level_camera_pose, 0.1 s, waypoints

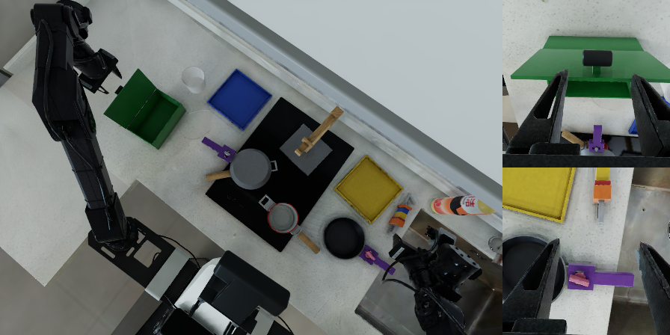R 413 743 -81, 28 87 41, 85 -2 -52, 60. L -387 709 355, -1 100 1, 53 0 85, 48. Camera 900, 0 99 17, 100 0 0
R603686230528587541585498448060 L403677339499600501553500585048

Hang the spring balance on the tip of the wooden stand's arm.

R608694235528586542585498448056 L403677339499600501553499585048
